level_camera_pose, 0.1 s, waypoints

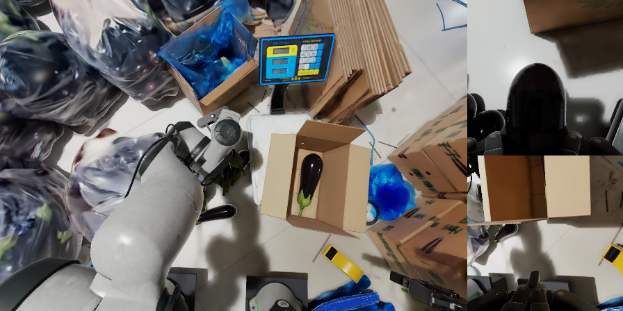R 396 496 -221, -48 87 12, 84 50 -22, 0. L -43 807 195, -9 98 19, 88 -1 48, 53. Camera 927, 1 99 15, 100 -1 0
R599624195452587512584550478000 L489702299491598519588499548053

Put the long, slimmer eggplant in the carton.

R599624195451587512584550478000 L492693296489597520591501542014
